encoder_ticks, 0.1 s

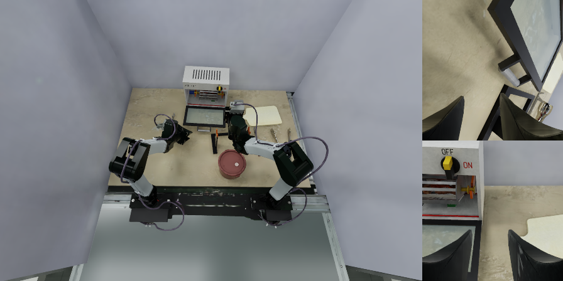R joints 39 96 50 45 40 -1, 434 -102 221, 100 -3 -3, -3 -100 2, 38. L joints -18 96 39 16 5 -71, 370 136 56, 69 -30 -66, 48 -49 73, 39. Camera -156 20 979, 47 -1 -88, 1 -100 2
2494,3144,2620,2558,2505,2035,38,1844,3136,2487,2229,2099,1238,39

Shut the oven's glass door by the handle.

2493,3139,2636,2560,2515,2032,38,1806,3167,2508,2259,2090,1051,34
